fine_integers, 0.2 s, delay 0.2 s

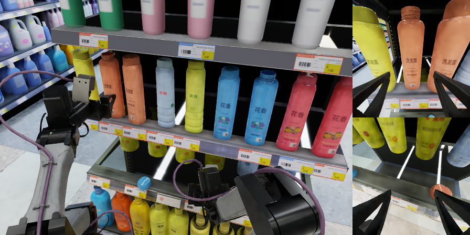R 283 -73 64, 76 26 -59, 32 -95 -1, 83. L 266 286 392, 100 0 -1, 0 -100 0, 85. Camera -325 -160 765, 80 26 -55, 31 -95 0
28272,-7311,6444,-26436,-4259,-13327,8341,26630,28616,39153,22276,-22,22098,8516

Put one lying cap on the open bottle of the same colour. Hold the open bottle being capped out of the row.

30686,-12414,6100,-24889,-6437,-13434,8274,31752,28680,39315,21930,-146,22629,8498
